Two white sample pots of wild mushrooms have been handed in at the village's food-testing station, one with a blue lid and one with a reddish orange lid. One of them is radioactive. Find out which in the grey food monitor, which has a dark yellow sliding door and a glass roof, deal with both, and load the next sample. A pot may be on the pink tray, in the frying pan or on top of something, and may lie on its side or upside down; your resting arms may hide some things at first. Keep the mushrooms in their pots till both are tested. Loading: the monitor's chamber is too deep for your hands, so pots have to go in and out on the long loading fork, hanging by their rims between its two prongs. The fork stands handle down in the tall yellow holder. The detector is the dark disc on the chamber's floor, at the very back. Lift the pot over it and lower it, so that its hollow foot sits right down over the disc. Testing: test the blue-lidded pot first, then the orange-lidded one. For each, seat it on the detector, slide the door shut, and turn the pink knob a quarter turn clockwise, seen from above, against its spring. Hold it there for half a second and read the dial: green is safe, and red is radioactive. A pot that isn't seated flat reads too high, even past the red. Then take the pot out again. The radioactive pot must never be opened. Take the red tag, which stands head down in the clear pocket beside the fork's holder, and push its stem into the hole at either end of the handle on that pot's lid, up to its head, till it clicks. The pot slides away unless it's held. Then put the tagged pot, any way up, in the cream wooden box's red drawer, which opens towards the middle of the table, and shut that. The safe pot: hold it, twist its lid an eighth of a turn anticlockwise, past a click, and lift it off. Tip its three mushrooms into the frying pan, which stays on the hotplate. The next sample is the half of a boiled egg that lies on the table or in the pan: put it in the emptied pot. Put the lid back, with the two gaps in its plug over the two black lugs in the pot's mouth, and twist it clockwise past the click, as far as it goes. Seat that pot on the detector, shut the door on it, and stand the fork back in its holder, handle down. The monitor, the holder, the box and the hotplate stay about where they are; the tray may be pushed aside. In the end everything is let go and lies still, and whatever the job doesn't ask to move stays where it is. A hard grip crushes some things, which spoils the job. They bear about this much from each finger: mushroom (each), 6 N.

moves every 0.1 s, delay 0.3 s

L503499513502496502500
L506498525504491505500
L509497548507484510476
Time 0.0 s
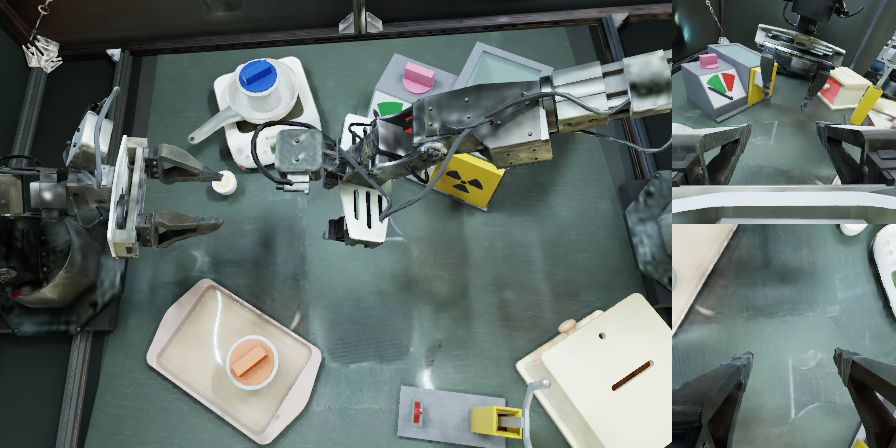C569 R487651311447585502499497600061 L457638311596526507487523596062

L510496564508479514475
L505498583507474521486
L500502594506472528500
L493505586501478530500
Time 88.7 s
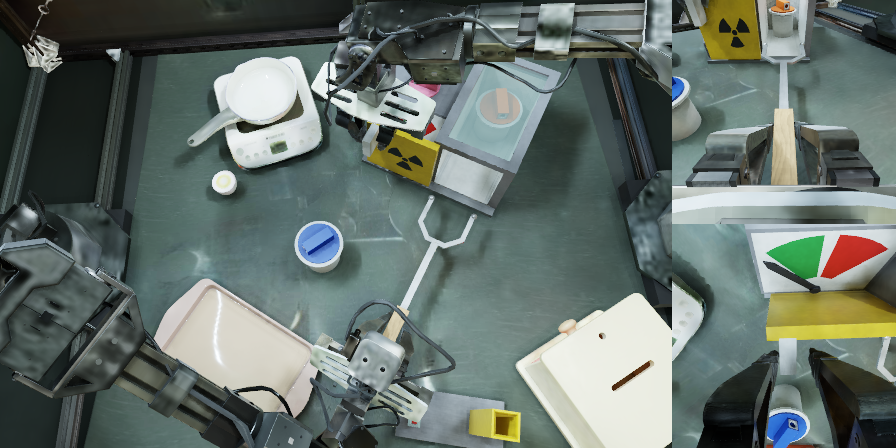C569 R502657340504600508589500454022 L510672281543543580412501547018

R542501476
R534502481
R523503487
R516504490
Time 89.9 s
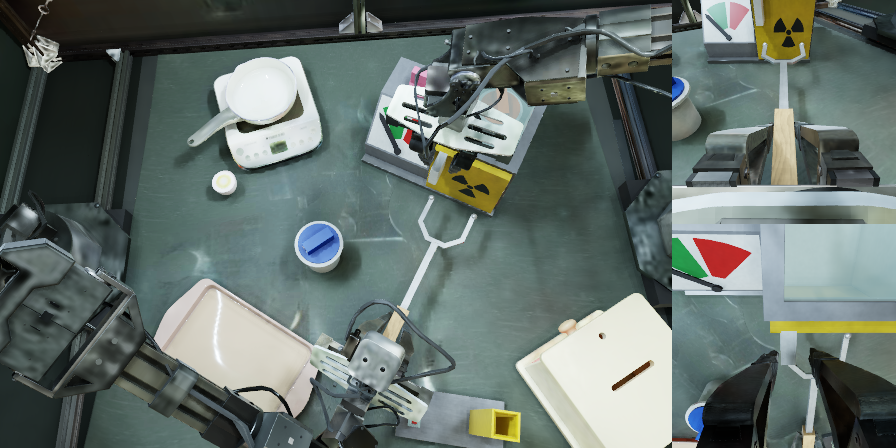C569 R525653328504600508591499458022 L510672281543543580412501547018

R498486545497453499500
R497496546497452498500
R497505545497452497500
R496511545497452497500
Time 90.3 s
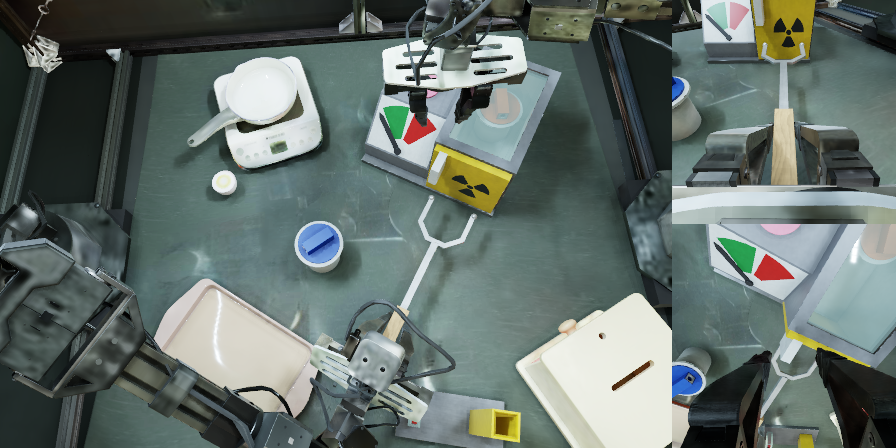C569 R524640339501600507599498511033 L510672281543543580412501547018

R496519541497456498500
R497525537497462499500
R497531527497474499500
R496534518498484499500
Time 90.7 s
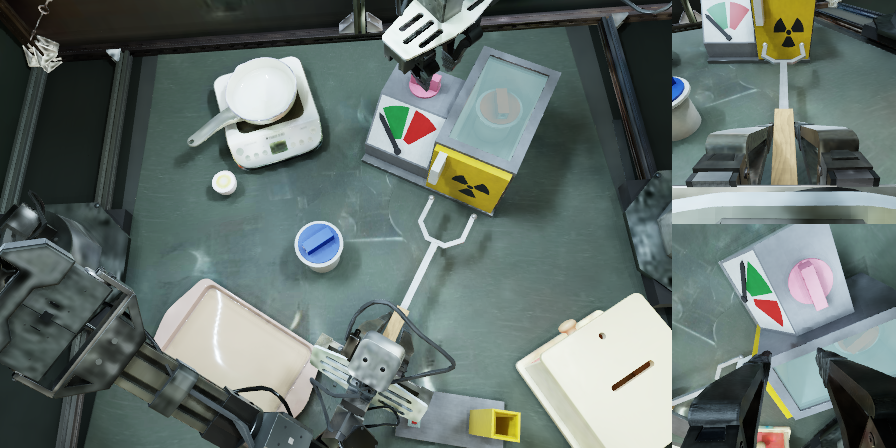C569 R524639352500600504577497563033 L510672281543543580412501547018

R496531509499493500500
R499529504
R501522501
R501516500
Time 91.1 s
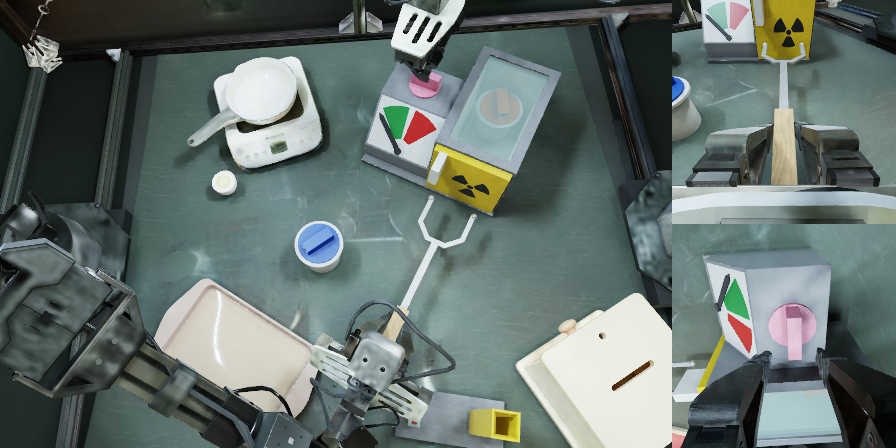C569 R523647362500600502548499588033 L510672281543543580412501547018

R502512500
R502511500498500498500
R502510500498500498500
R502509501
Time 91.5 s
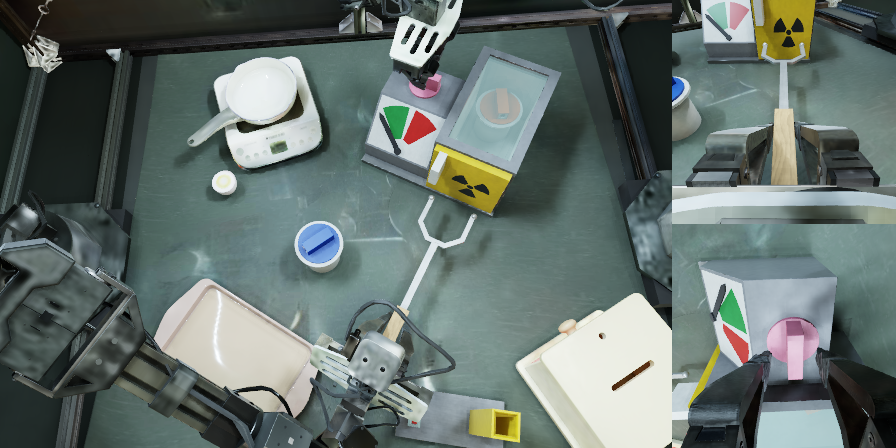C569 R522652363498600503546498589033 L510672281543543580412501547018

R501509500498500498475
R501506500498500499475
R501503500499500500486
hold
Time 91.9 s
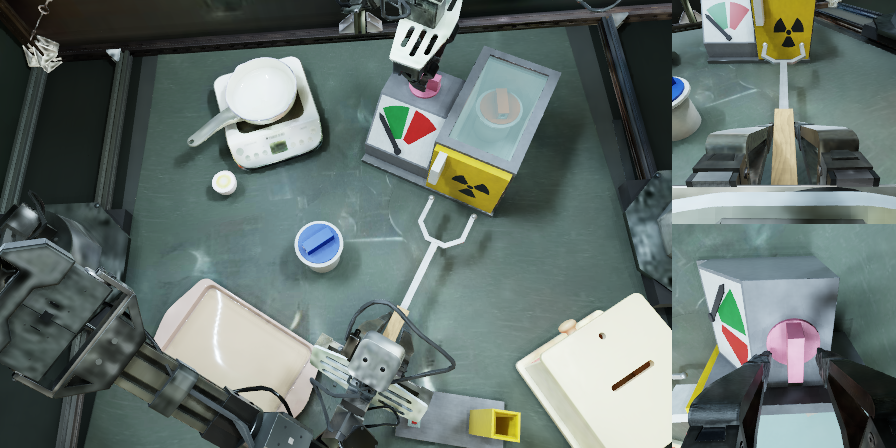C569 R522653363499600502546499589033 L510672281543543580412501547018

R501502500
hold
R500501500499514500505
R500501500500529500500
R500501500500545500500
R500501500500553500500
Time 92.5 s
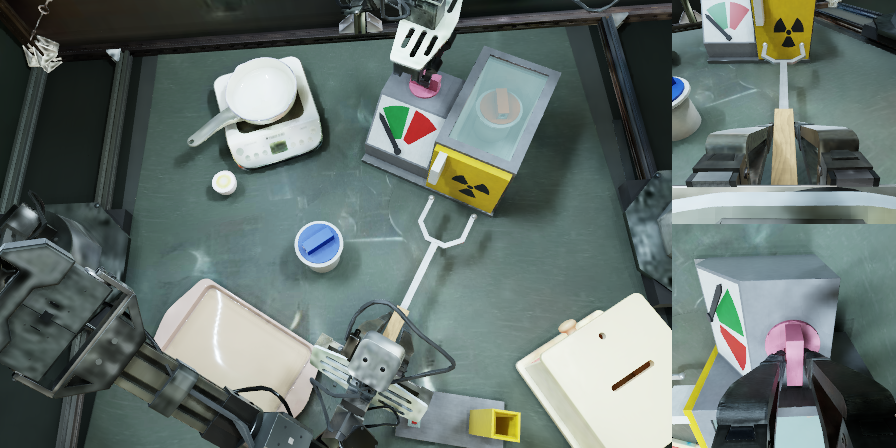C569 R523654363500600501548499588012 L510672281543543580412501547018

R500501500500557501500
R500502500500558501500
R500501500500558501500
R500501500500558500500
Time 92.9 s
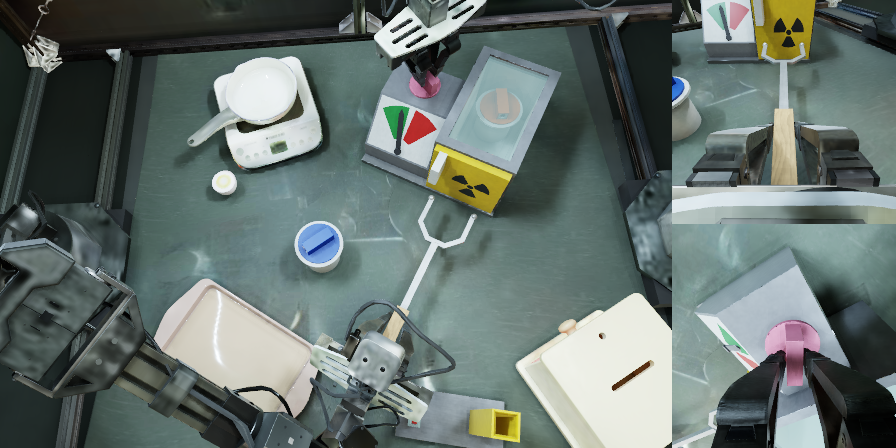C569 R522654363501600500588499548012 L510672281543543580412501547018

R500502500500547500500
R500501500501536500500
R500501499501520500500
R500501500501508500500
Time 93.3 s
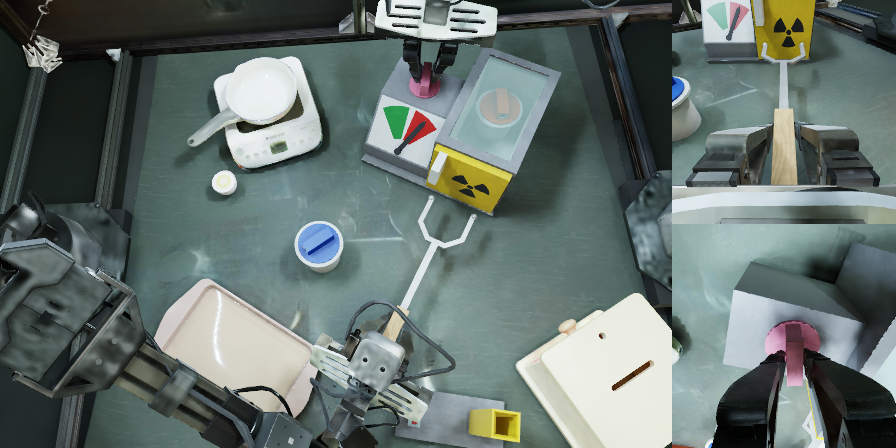C569 R522654363501600500597499476012 L510672281543543580412501547018

hold
hold
hold
hold
